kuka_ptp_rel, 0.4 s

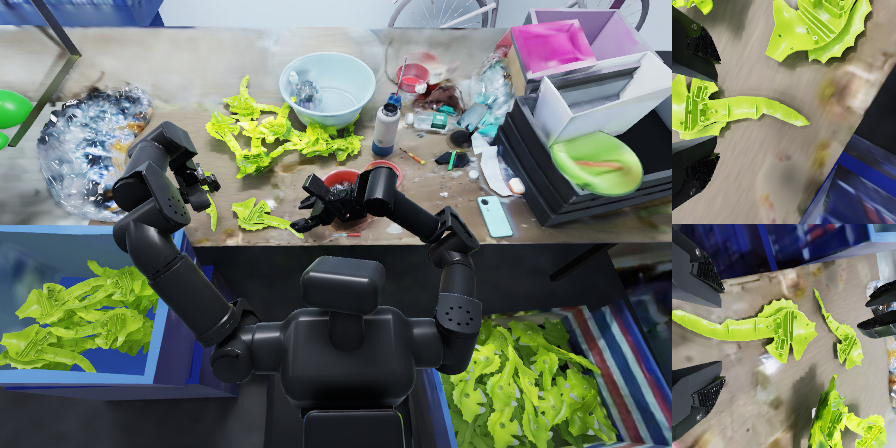R joints -67 -21 52 -108 -78 73 -9, 449 133 84, 26 70 -67, 93 -36 -1, 57. L joints 34 149 0 -69 3 -51 -27, 524 444 99, 21 10 -97, -46 89 -1, 57. Camera -143 39 1073, 49 -3 -87, -3 -100 2

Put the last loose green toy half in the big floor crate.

R: PTP_REL {A1 -3.26, A2 1.53, A3 3.75, A4 2.92, A5 -1.29, A6 -1.16, A7 -0.29}
R: GRIP(56.4)
L: PTP_REL {A1 1.84, A2 0.50, A3 0.38, A4 1.57, A5 1.14, A6 0.26, A7 -0.35}
L: GRIP(55.9)
